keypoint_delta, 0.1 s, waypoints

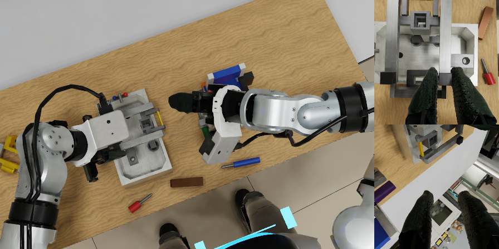R -8 728 236, -73 62 28, -68 -71 -21, 26. L -125 810 175, 46 87 18, 34 2 -94, 12. Camera 951, 0 97 26, 100 0 0

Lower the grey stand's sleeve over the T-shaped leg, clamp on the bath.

R500500500496497501503503502 L500508501496499510504500487
